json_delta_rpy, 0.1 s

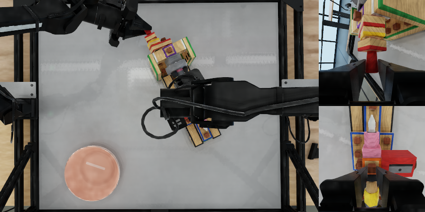R -2 -108 142, -2 0 -100, -42 91 1, 13. L 224 32 122, -14 -89 -43, -21 45 -87, 18. Camera -5 -6 716, 1 1 -100, -1 -100 -1

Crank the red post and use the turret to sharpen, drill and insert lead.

{"right": {"grip": 0.00}, "left": {"position": {"x": 0.2, "y": -0.4, "z": -6.8}, "grip": 0.00}}
